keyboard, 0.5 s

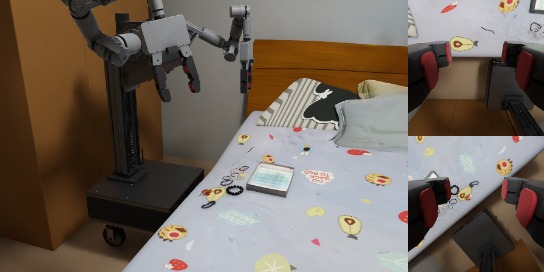R -90 326 1376, 25 96 -11, -87 17 -47, 106. L 258 480 2156, 2 100 -4, -35 -3 -94, 106. Base. Camera 1391, 0 34 94, 100 0 0

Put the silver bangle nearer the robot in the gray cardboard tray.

R> f35 w1 L> f36
